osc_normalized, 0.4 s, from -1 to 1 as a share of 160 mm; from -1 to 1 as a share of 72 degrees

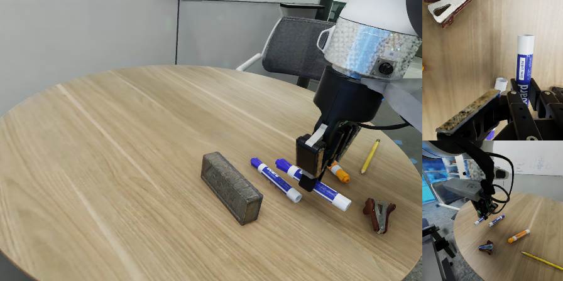R 545 60 68, 3 5 -100, -20 98 5, 17. Camera 353 387 323, 69 -50 -52, -53 -84 11

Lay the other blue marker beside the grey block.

[0.326, 0.097, -0.189, 0.063, 0.014, -0.087, 1.00]
